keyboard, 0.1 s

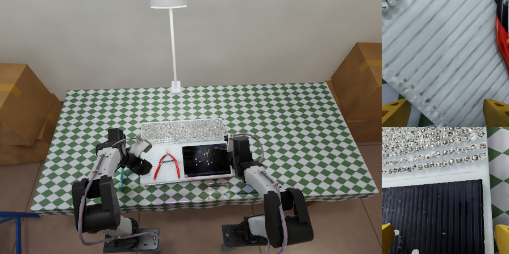R 138 921 435, -35 72 59, 93 35 12, 91. L -202 921 386, 40 89 21, 77 -21 -60, 64. Camera 981, 0 85 53, 100 0 0

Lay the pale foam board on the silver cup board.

R> d2 f3 w1 x2 L> a1 f2 x1
